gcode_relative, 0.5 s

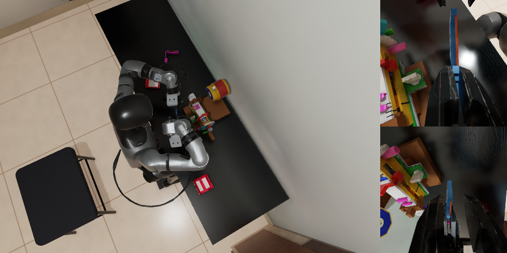R 168 -10 182, 22 27 -94, -93 35 -12, 21. L 197 52 151, -19 -73 -66, -93 35 -12, 6. Camera 87 -322 1257, 12 25 -96, 90 -44 0

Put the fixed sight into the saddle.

T1 G91 G1 X2.6 Y2.9 Z-9.9 A0.0 B0.0 C0.0 S21.9
T2 G91 G1 X0.0 Y0.0 Z0.0 A0.0 B0.0 C0.0 S0.0
